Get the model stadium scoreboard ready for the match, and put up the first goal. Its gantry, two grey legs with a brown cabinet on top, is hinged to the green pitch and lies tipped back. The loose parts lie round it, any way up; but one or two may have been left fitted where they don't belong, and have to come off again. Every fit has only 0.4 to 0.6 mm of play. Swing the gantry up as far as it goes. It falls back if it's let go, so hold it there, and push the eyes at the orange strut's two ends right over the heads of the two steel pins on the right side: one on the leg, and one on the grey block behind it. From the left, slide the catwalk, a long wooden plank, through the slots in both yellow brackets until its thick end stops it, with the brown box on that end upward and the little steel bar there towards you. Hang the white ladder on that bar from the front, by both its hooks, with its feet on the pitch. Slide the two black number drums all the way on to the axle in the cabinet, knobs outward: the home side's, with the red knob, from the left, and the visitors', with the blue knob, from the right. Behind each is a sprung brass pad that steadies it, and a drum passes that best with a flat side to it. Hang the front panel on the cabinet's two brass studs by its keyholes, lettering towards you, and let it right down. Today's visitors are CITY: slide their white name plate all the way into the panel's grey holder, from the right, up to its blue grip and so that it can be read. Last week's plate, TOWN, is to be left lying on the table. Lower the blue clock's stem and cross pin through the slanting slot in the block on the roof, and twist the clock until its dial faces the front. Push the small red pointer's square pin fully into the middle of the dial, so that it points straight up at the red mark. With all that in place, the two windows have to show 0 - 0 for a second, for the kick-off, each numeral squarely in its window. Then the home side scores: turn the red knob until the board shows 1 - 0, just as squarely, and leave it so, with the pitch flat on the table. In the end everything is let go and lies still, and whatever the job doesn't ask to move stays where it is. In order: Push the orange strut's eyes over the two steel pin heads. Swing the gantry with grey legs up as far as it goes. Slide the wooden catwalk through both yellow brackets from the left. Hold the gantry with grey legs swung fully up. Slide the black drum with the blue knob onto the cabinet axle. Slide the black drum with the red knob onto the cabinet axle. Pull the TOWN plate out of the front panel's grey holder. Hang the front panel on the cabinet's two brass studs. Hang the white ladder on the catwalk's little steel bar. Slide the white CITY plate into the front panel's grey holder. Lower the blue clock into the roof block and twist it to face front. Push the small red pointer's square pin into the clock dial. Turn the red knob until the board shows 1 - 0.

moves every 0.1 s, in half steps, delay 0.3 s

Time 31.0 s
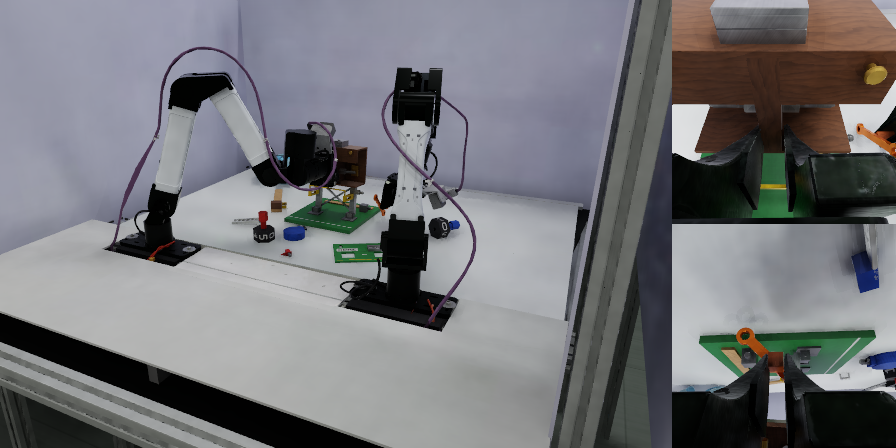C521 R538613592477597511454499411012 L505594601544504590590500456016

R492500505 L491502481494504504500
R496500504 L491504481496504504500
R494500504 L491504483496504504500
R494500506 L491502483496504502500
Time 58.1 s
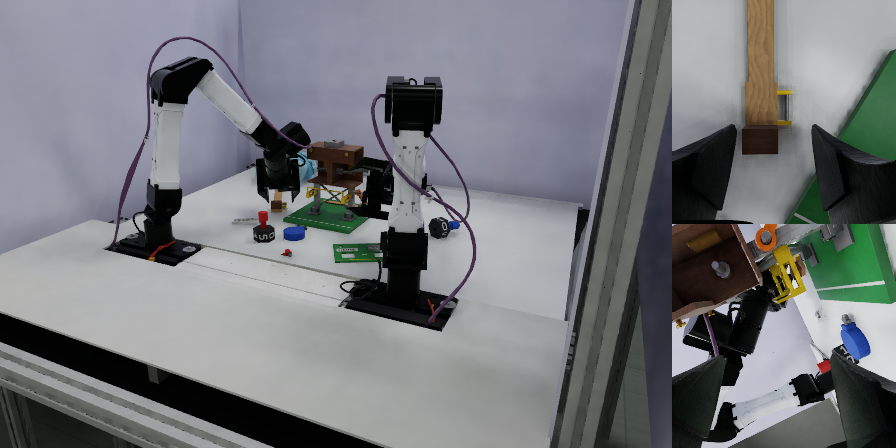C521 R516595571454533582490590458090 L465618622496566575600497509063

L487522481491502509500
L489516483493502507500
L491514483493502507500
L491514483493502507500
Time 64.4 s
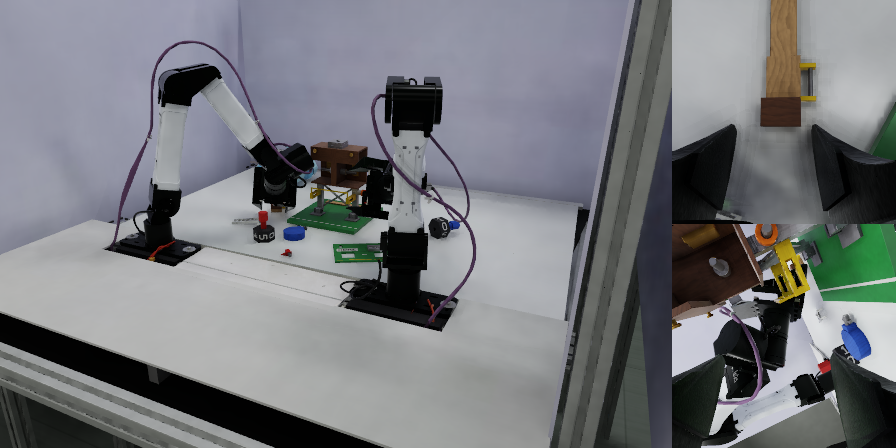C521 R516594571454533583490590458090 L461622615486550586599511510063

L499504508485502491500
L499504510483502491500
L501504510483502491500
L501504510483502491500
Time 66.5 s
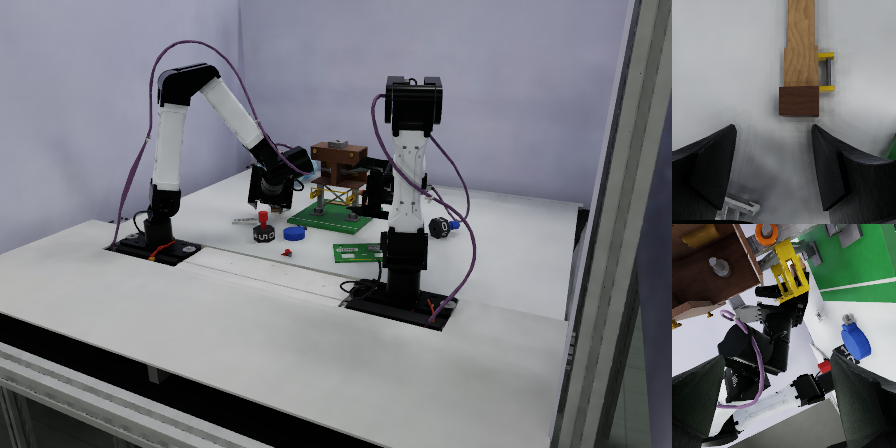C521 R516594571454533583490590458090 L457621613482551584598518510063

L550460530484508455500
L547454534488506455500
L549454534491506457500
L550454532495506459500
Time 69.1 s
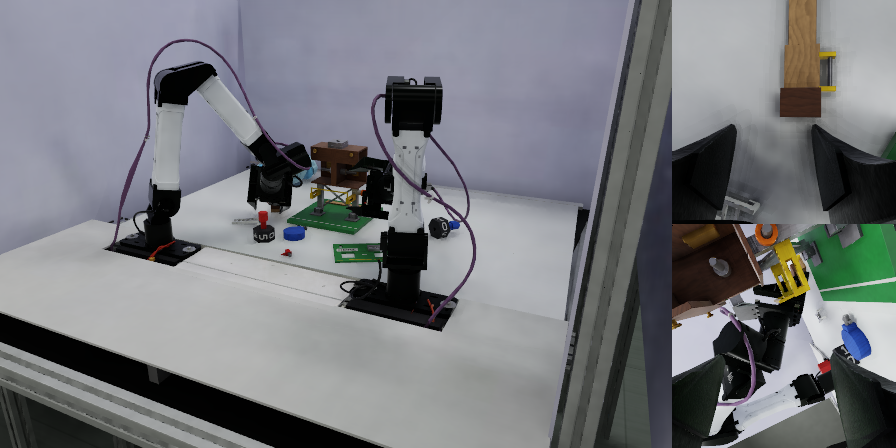C521 R516594571454533583490590458090 L457622613483555582598515510063

L503498508487502489500
L503498508487502489500
L503498508487502489500
L503498508487502489500
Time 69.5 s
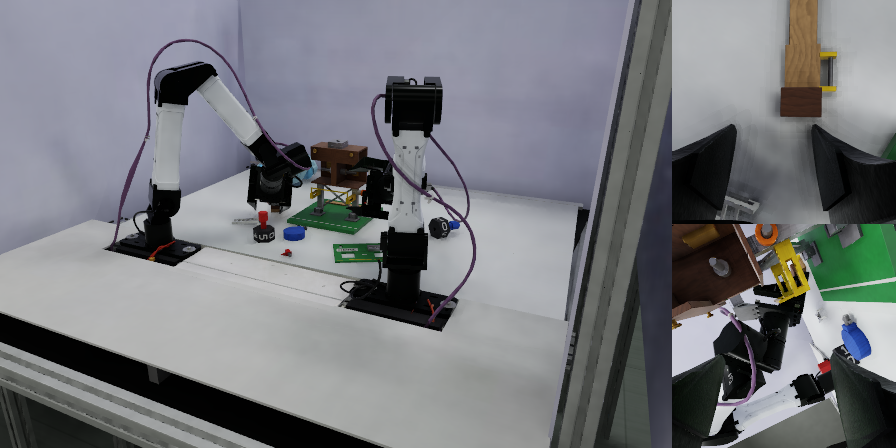C521 R516594571454533583490590458090 L457622613483555582598515511063

L503498508487502487500
L503498508487502487500
L503498508485502487500
L507472511487502483500
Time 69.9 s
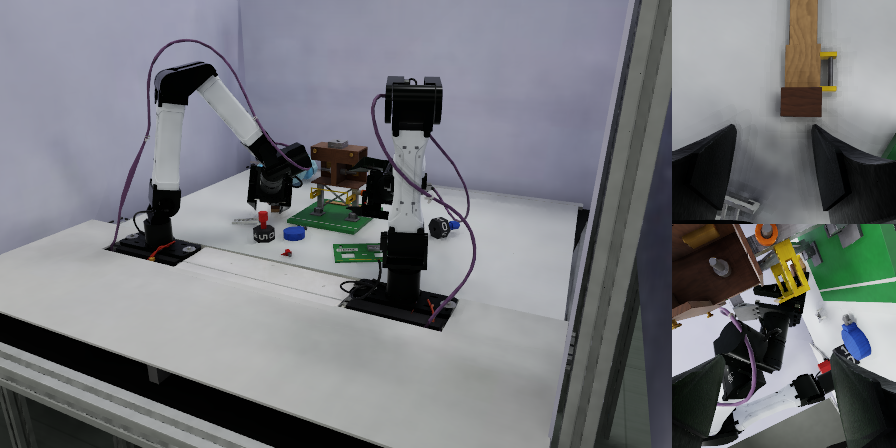C521 R516594571454533583490590458090 L457622613483555582598515511063

L513412513494504473500
L513354511499506466500
L517334515505506458500
L541342535516500447500
L566362555525496438500
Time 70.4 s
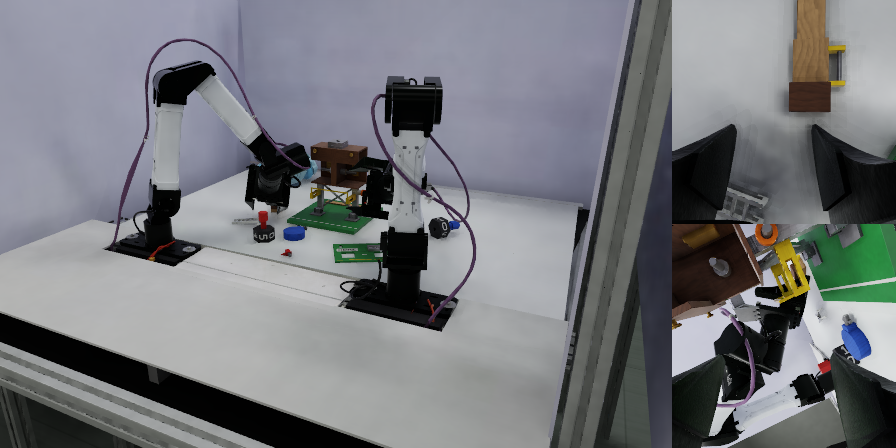C521 R516594571454533583490590458090 L454621610481558579597521509063

L577384562527494438500
L583394565527494436500
L587392569529494434500
L591392571531494432500
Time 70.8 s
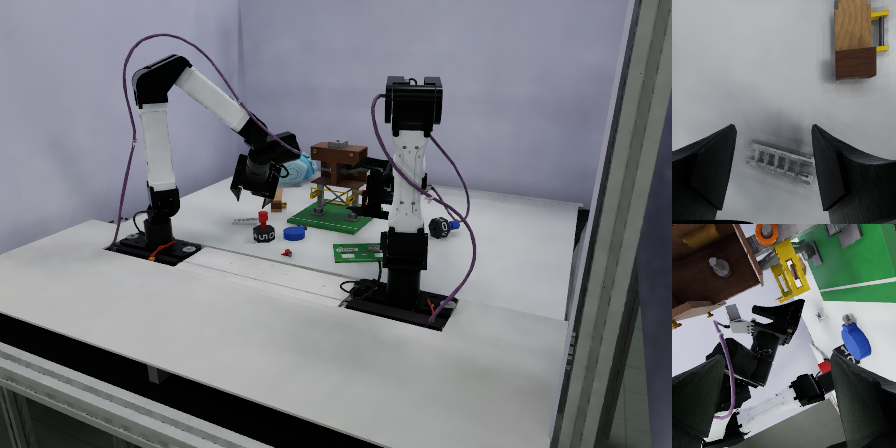C521 R516594571454533583490590458090 L447615605478564574596529503063

L589394569531494434500
L579404562531494438500
L568426548526498448500
L557450535521500460500
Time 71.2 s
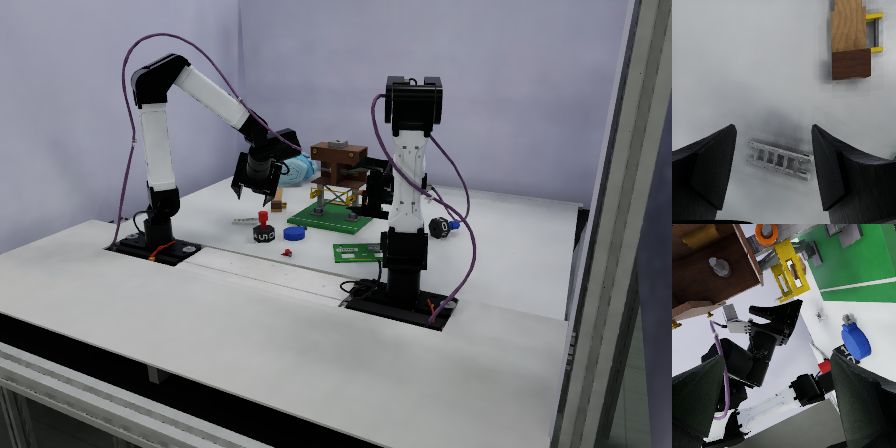C521 R516594571454533583490590458090 L448612606480564574597525504063

L548470526516500469500
L540482521512500477500
L533486517510500481500
L527490514507500485500
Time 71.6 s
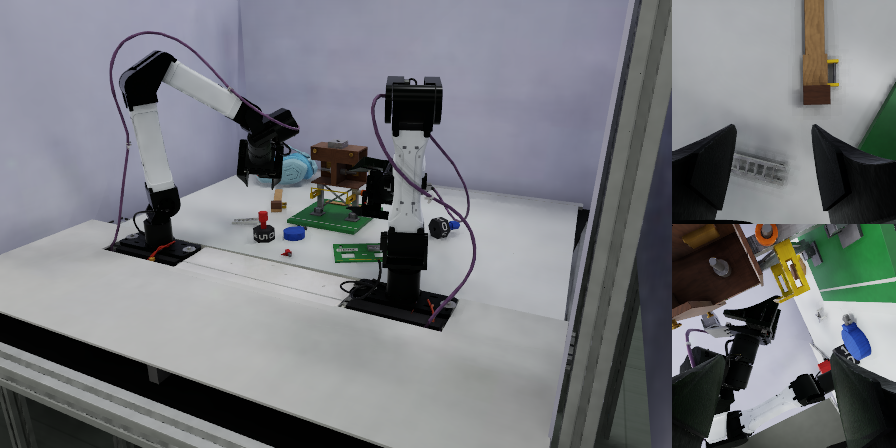C521 R516594571454533583490590458090 L453603611489561579599510507063

L521492512507500489500
L513496507505500492500
L508498505
hold
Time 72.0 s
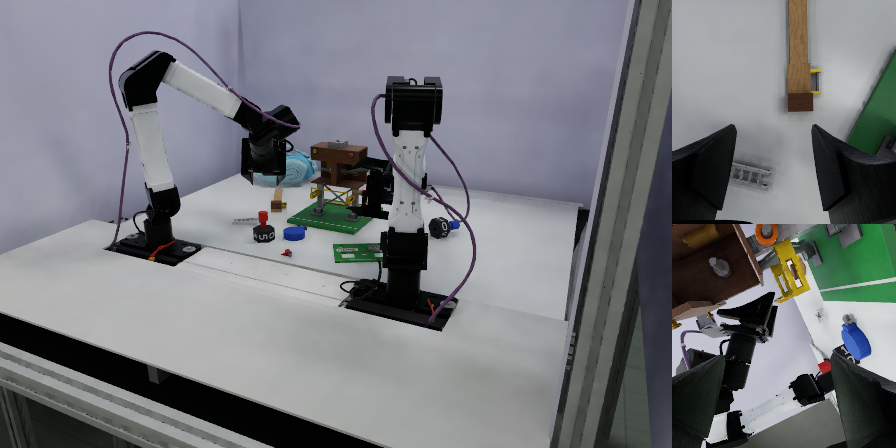C521 R516594571454533583490590458090 L456602612493559580600503507063

L498504500
L496504498
L494504498
L494504498
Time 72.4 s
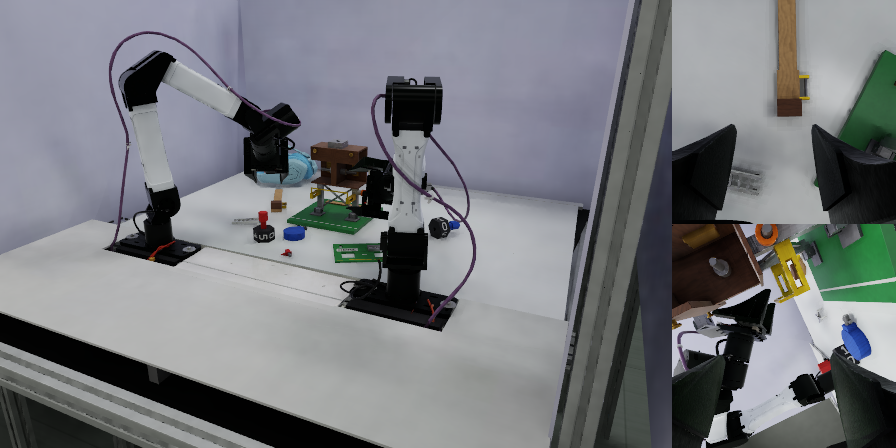C521 R516594571454533583490590458090 L458601613495558582600499507063

L494504498
L494504498
L496504498
L496504498
L496504498
L509514491
L522522482500500500500
L538534481502502498500
L551540484502502494500
L538544505505498492500
L520544524507494491500
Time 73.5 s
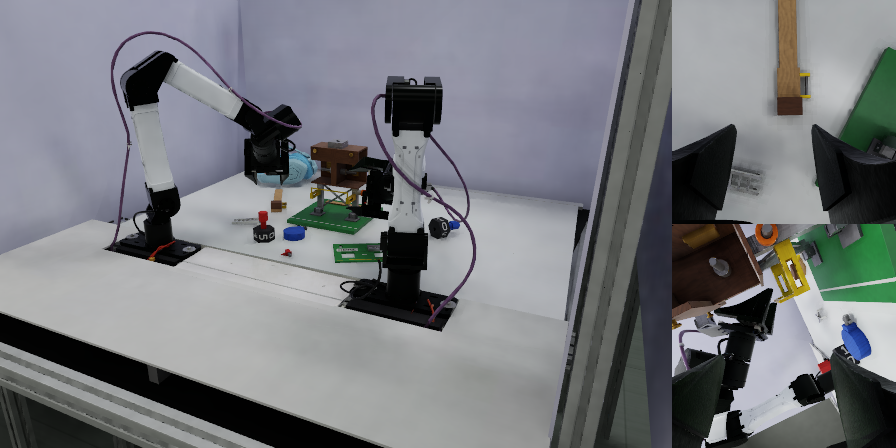C521 R516594571454533583490590458090 L459603612495558581600501506063

L504538528507492493500
L492536523504492498500
L494522520504494498500
L499512512
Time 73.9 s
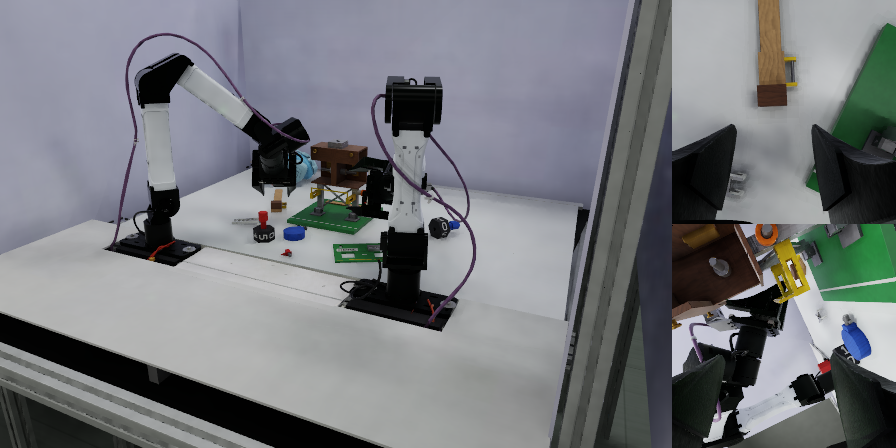C521 R516594571454533583490590458090 L463610611496559580600501504063

L502506506
L502502506
L500504506
L500504504
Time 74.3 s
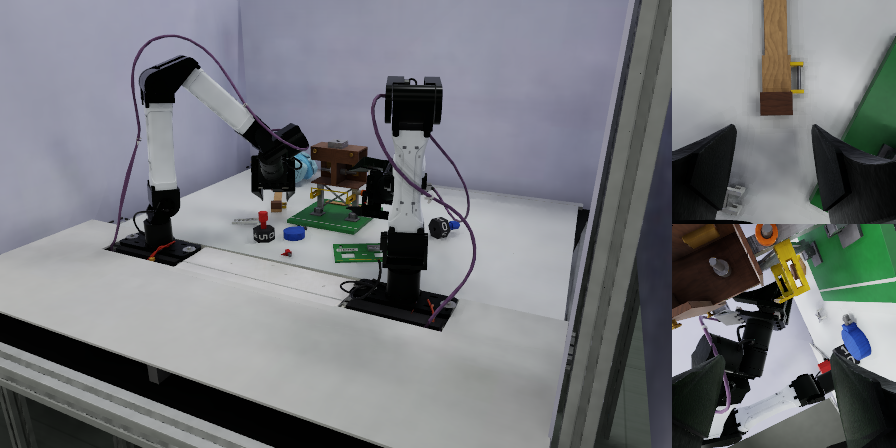C521 R516594571454533583490590458090 L462614613494559580600501507063

L498502504
hold
hold
hold
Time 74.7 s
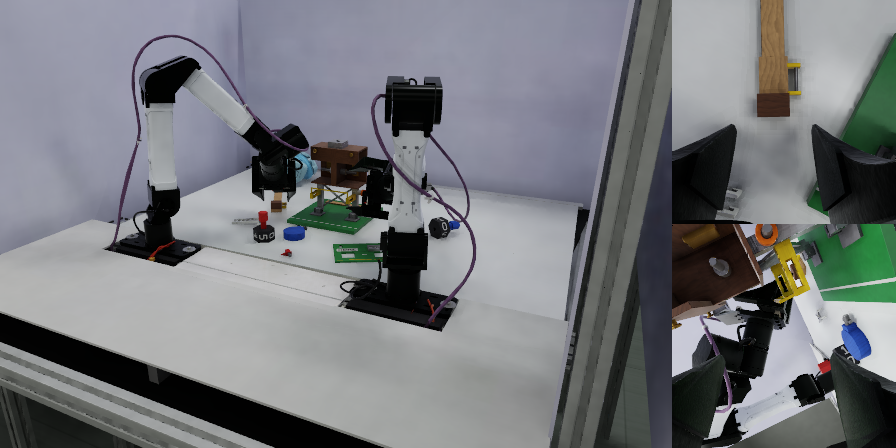C521 R516594571454533583490590458090 L463614613495559581600500507063

hold
hold
hold
hold
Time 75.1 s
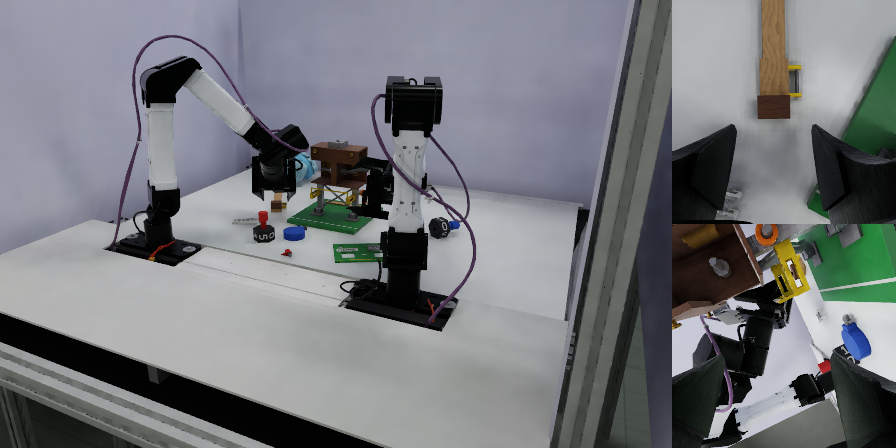C521 R516594571454533583490590458090 L463614614494558581600500507063

L499512508500500504500
L499522516500500506500
L500532522500500506500
L502536524
L504526520
L509520517
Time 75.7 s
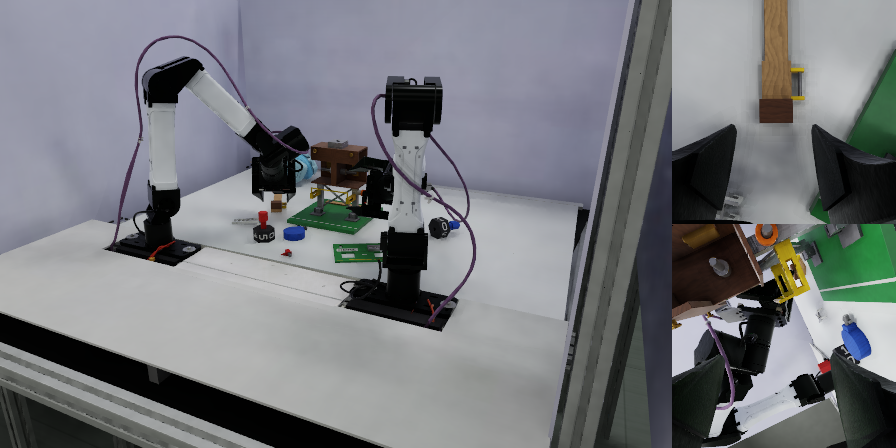C521 R516594571454533583490590458090 L462616615492558581600502508063

L511514513
L513512511
L510510505
L510506503
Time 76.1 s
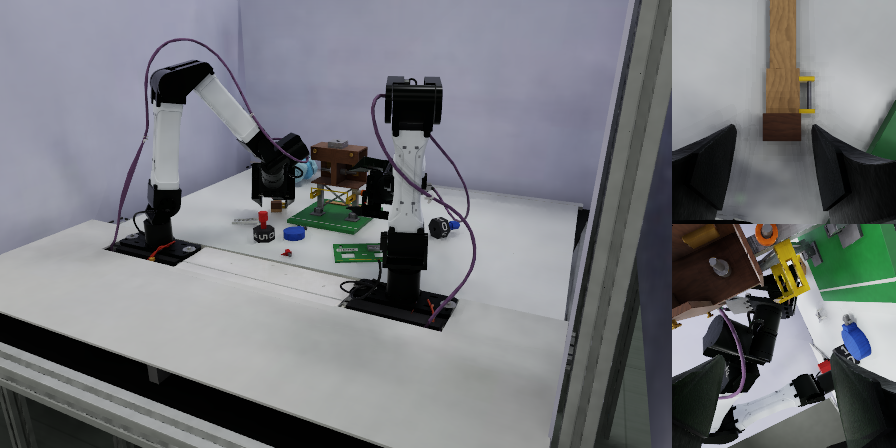C521 R516594571454533583490590458090 L461620618490557581600505509063

L510504499
L510502499
L510504499
L508504497
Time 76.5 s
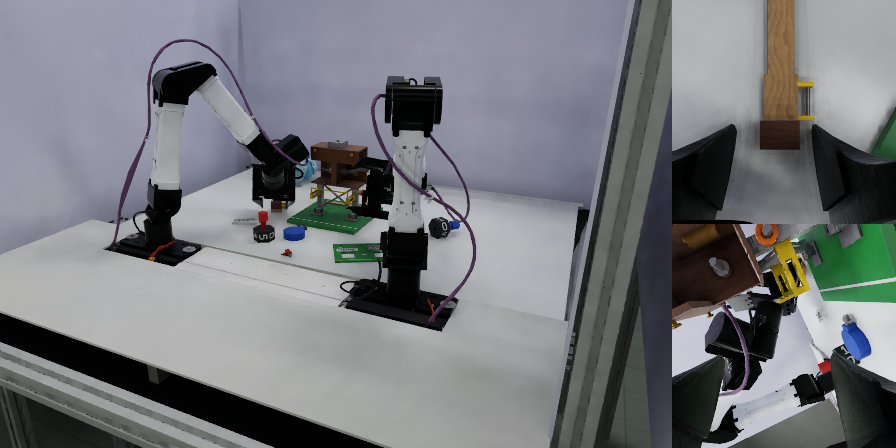C521 R516594571454533583490590458090 L461621619491557582600504509063

L508504497
L508504497
L506502496
L506502498
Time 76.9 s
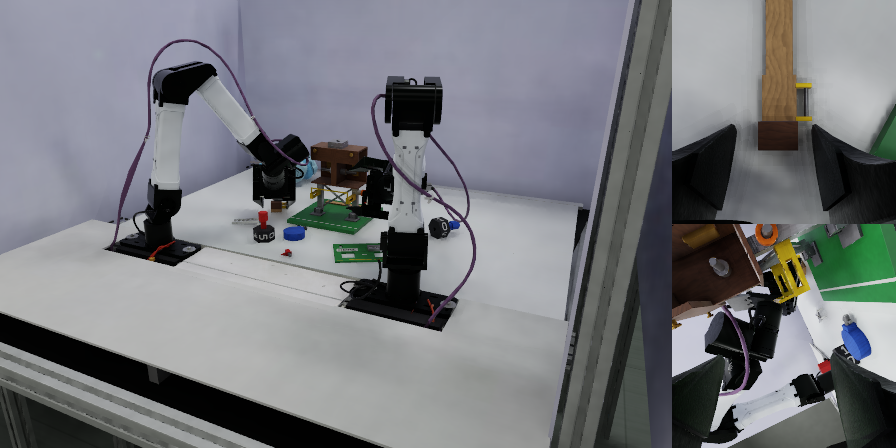C521 R516594571454533583490590458090 L461621620491557582600504508063

L504500498
hold
hold
hold
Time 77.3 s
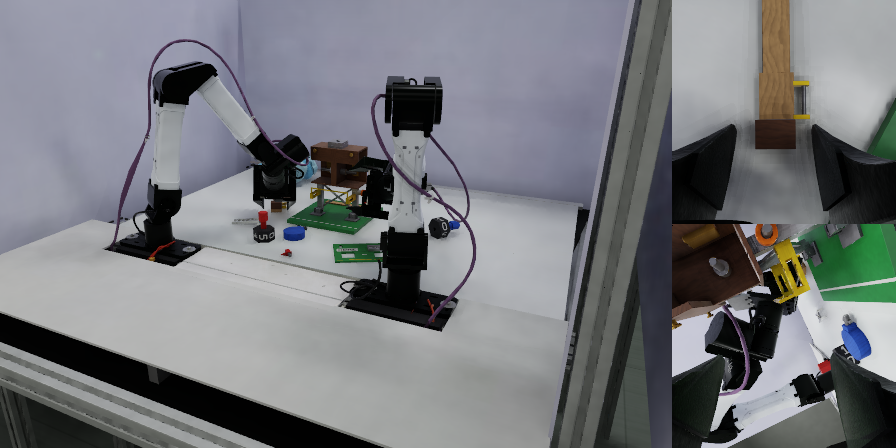C521 R516594571454533583490590458090 L462622619492558581600503508063

hold
L502498500502500500460
L500498500502500500460
L500498500502500500461
